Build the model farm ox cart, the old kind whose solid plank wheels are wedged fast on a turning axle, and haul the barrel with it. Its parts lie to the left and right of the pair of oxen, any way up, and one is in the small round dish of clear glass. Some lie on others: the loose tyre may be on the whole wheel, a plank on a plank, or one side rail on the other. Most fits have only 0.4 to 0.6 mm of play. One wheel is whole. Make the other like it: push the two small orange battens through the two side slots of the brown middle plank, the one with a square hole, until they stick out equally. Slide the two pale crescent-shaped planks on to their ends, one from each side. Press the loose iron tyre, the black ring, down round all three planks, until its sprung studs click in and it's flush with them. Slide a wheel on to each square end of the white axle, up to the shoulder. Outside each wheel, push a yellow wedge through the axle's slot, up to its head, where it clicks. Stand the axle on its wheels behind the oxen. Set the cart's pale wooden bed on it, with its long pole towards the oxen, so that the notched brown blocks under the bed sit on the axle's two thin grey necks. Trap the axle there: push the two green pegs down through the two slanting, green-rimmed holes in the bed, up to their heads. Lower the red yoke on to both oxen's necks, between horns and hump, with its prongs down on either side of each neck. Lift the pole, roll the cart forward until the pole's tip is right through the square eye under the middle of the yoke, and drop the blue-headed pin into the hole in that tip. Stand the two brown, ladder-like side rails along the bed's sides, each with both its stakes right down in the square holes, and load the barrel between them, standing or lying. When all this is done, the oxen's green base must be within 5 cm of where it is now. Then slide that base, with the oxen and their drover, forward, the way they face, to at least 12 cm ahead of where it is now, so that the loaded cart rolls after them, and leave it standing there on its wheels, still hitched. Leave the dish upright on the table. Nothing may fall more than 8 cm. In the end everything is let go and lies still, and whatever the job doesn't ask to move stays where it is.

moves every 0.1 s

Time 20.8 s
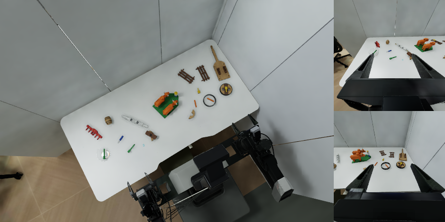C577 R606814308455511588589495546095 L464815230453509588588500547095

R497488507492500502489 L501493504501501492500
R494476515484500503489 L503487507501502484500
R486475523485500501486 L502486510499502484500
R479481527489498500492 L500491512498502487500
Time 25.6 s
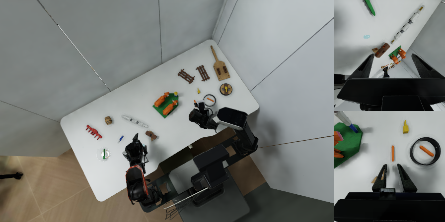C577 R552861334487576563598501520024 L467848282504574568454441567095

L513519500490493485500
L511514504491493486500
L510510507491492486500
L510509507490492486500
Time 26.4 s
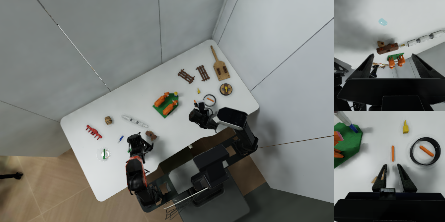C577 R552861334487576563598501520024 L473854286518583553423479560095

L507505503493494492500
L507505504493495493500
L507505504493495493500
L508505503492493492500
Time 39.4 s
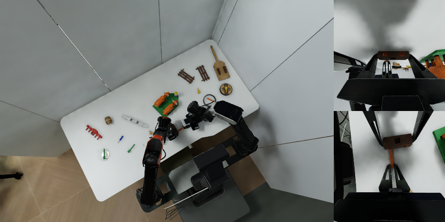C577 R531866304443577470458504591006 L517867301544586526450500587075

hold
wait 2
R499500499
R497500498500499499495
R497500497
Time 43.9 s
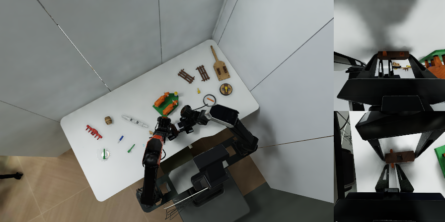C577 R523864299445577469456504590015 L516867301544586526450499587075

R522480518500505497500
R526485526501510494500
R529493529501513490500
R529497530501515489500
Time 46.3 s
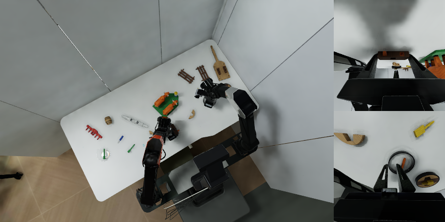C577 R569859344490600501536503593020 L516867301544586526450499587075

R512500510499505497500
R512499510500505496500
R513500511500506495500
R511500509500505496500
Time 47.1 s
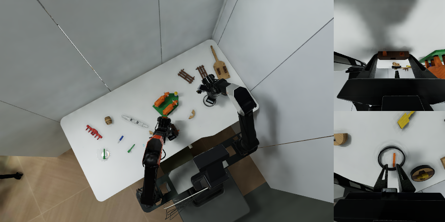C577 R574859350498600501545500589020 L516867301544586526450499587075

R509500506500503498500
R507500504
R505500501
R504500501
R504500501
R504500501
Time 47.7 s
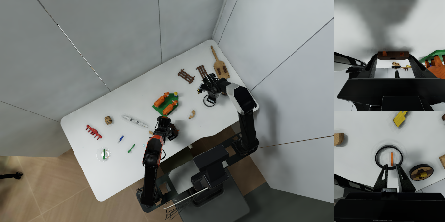C577 R575859351499600502546499589020 L516867301544586526450499587075

R504500501
R503499501
hold
hold
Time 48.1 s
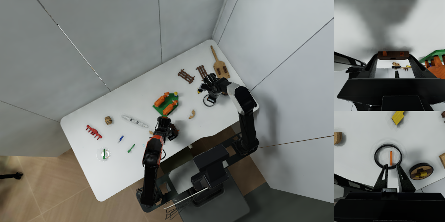C577 R576859351500600501547499588020 L516867301544586526450499587075

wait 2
R500507499
R501513498
R501516497499499500500
R502514496
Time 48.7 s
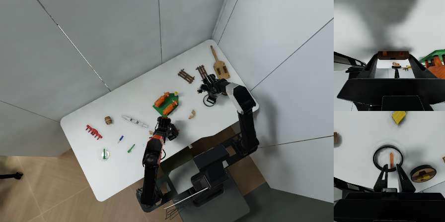C577 R577862351500600501547499588020 L516867301544586526450499587075

R501511497
R501506498
R500506498
R500507499
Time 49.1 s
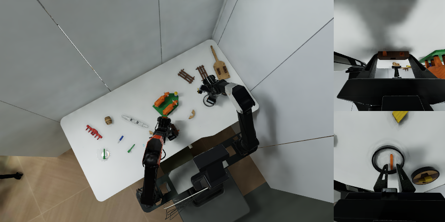C577 R577865350500600501547499588020 L516867301544586526450499587075

R500509498
R500509498
R500506499499499500480
R500503499499499500480
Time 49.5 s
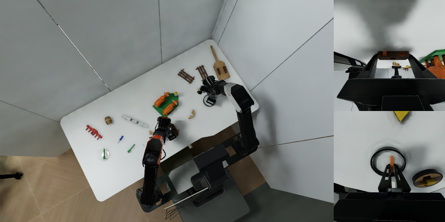C577 R577867350500600501547499588007 L516867301544586526450499587075

R500501499500500500493
R500501499500500500495
R500501499500500501495
R500500499500500500495
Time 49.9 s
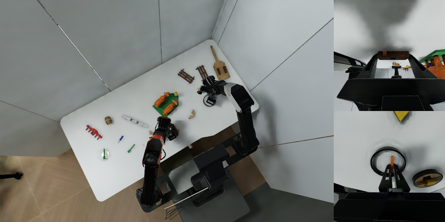C577 R577867350500600501547499588006 L516867301544586526450499587075

hold
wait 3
R498487498
R497474497
R489478488501493501495
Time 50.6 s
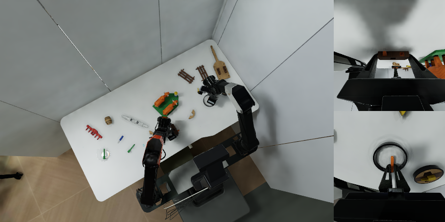C577 R578865349502600498547501588006 L516867301544586526450499587075

R480486478502486502495
R484495478500488500495
R486500476500488499495
R483501472500486500495
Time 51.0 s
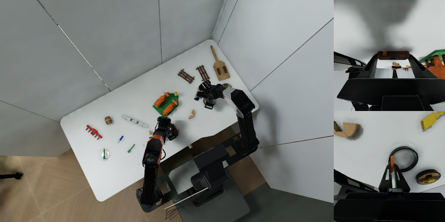C577 R572861342500600500533500594006 L516867301544586526450499587075

R484501473500487500495
R483500474501487500495
R481500472501485500495
R484500475500487501495
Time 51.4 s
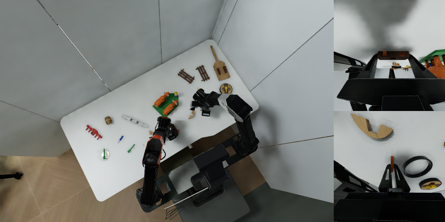C577 R565862331501600500515500599006 L516867301544586526450499587075

R484501475500487501495
R482501472500485500495
R485501476500487500495
R485501477500487500495
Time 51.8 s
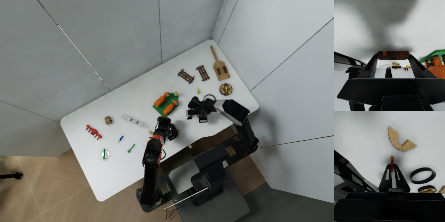C577 R558863320500600500495500600006 L516867301544586526450499587075

R486501477501487500495
R485501477501488500495
R491501485500492500495
R493503489500494500495
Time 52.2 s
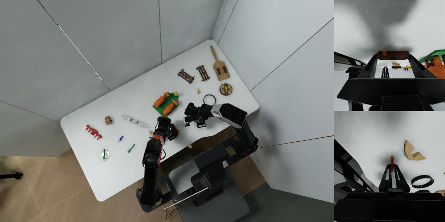C577 R554863313500600500482500598006 L516867301544586526450499587075

R493504490500494501495
R493505489500494500495
R495504491500496500495
R495503493500496500495
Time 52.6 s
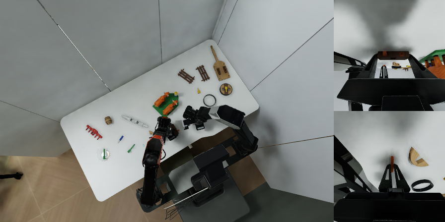C577 R552865310500600500476500597006 L516867301544586526450499587075

R497505497
R499507499
R500508500
R501506500
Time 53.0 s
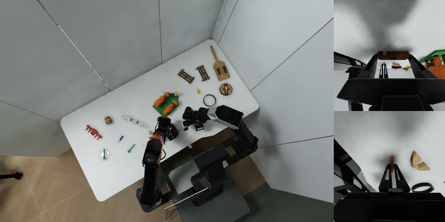C577 R551867310500600500474500597006 L516867301544586526450499587075

R500503501
hold
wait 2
R500500500501501500514
R500500500501501500512
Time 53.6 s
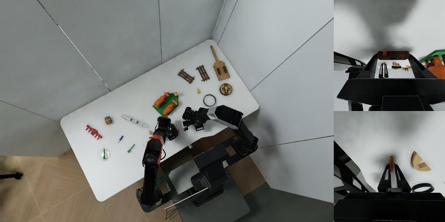C577 R551867310500600500474500597013 L516867301544586526450499587075

R500500500500500500508
hold
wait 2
R499488499
R499475498
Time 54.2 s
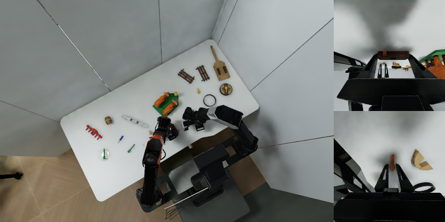C577 R552867309502600500474501597017 L516867301544586526450499587075

R501476501497501506500
R503482504495501511500
R510492505493502512500
R510497504491503514500
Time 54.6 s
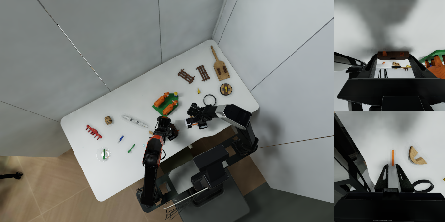C577 R553860309487599491474505596017 L516867301544586526450499587075

R510499503492503515500
R511500504494502515500
R512501504496502516500
R513502504496502517500
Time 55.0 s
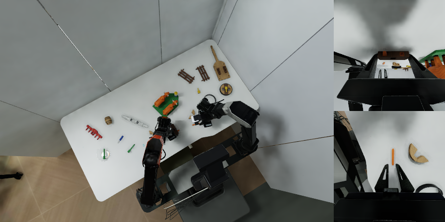C577 R556860310464592483473507596017 L516867301544586526450499587075

R510501502498502509500
R509501503499503507505
R506500502500501512505
R509501502500501511500
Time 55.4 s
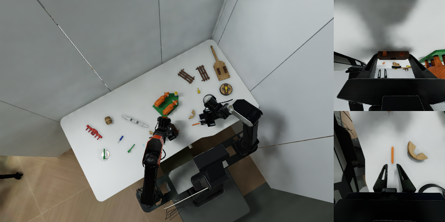C577 R558860311452586482473505596021 L516867301544586526450499587075

R509502502500501510500
R508501502501501511500
R509502502501502510500
R507502500500501505500
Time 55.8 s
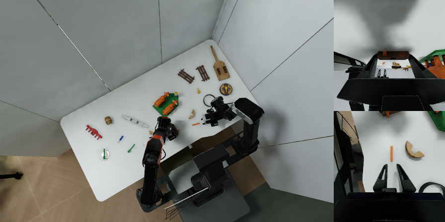C577 R560860312439577484473499596021 L516867301544586526450499587075

R504502500
hold
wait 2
R495505499
R492510498
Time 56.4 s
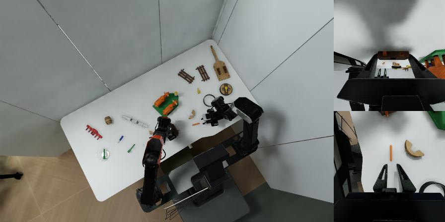C577 R560861312437576485474499597021 L516867301544586526450499587075

R492511496499500500500
R494510495
R494508496
R496505497
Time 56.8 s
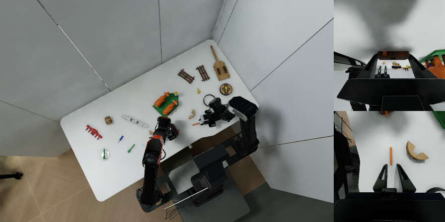C577 R557865312437576484475500597021 L516867301544586526450499587075

R497504497
R496505498
R495507497
R496507497
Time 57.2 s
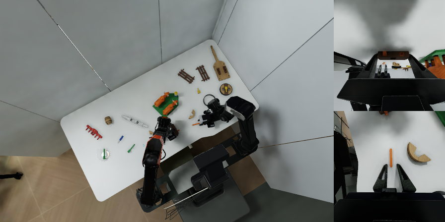C577 R556866311437576484475499597021 L516867301544586526450499587075

R498504497500500500479
R499501498500500500479
R500500498500500500492
R500500498500500500495
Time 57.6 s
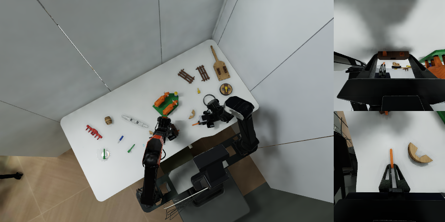C577 R555867311437576484475499597006 L516867301544586526450499587075

R500500498500500500495
R500500499500499500495
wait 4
R500490500
R499479501
